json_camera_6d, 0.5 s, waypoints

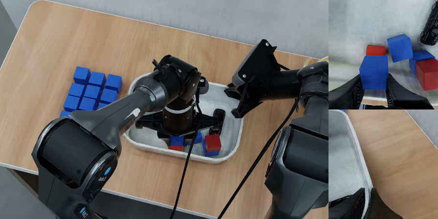R 151 -44 1007, -60 2 80, 57 -69 45, 10. L 28 64 956, 2 55 84, 100 1 -3, 29. Camera 959, 0 -43 -90
{"right": {"position": [0.151, -0.044, 1.007], "rotation": [-0.564, -0.721, -0.404, 0.566, -0.693, 0.446], "gripper": 0.010}, "left": {"position": [0.028, 0.064, 0.956], "rotation": [0.026, -0.837, 0.546, 0.999, 0.008, -0.035], "gripper": 0.029}}

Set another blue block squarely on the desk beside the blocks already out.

{"right": {"position": [0.151, -0.044, 1.007], "rotation": [-0.564, -0.720, -0.404, 0.566, -0.693, 0.446], "gripper": 0.005}, "left": {"position": [-0.037, 0.042, 0.923], "rotation": [0.089, -0.896, 0.435, 0.994, 0.052, -0.096], "gripper": 0.000}}
